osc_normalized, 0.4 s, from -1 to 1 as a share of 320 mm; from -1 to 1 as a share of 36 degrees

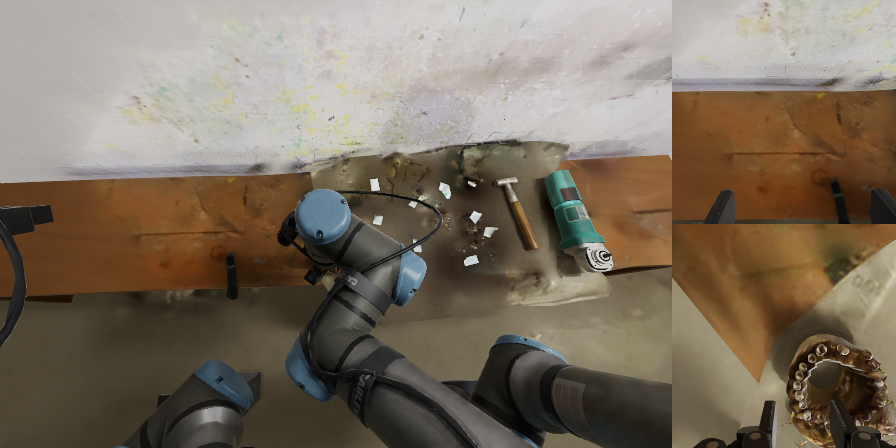R 363 -30 92, 0 0 -100, 80 -60 0, 39. L 375 355 423, 50 0 -87, 1 -100 0, 87. Camera 240 -38 736, 33 -2 -95, -4 -100 1

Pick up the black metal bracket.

[0.047, -0.047, 0.009, 0.142, 0.098, -0.255, 0.11, 0.000, 0.000, 0.000, 0.000, 0.000, 0.000, -1.00]
